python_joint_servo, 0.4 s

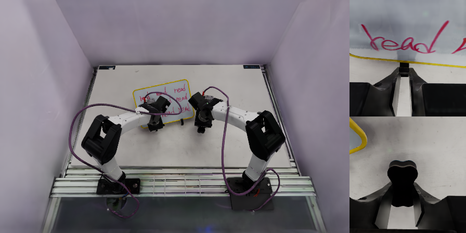R joints 38 101 69 -41 16 45, 297 -104 58, 39 -5 -92, -16 -99 -2, 30. L joints -35 98 61 -37 -19 -49, 293 140 39, 40 12 -91, 30 -95 1, 13. Camera -185 23 952, 51 1 -86, 0 -100 -2
right.servo_j([0.656, 1.761, 1.197, -0.712, 0.275, 0.778])
right.gripper.move(0.030)
left.servo_j([-0.604, 1.712, 1.062, -0.642, -0.335, -0.863])
left.gripper.move(0.013)

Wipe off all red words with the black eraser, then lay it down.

right.servo_j([0.514, 1.258, 0.883, -0.629, 0.210, 0.356])
right.gripper.move(0.023)
left.servo_j([-0.741, 2.012, 1.431, -0.765, -0.355, -0.936])
left.gripper.move(0.000)
